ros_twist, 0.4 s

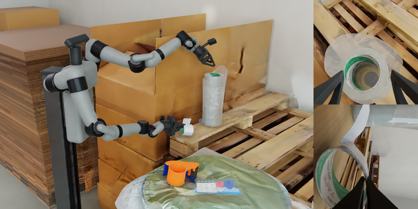R 497 225 67, 71 68 -14, 10 10 99, 4. L 594 447 377, 65 36 -67, 41 -91 -9, 64. Camera 1008 -1587 874, -32 88 -34, 94 35 0

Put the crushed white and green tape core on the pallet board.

right_twist: {linear: {x: 0.001, y: -0.001, z: 0.003}, angular: {x: 0.01, y: -0.01, z: -0.02}}
right_gripper: {position: 0.000}
left_twist: {linear: {x: 0.012, y: 0.003, z: -0.021}, angular: {x: -0.05, y: -0.06, z: -0.08}}
left_gripper: {position: 0.064}
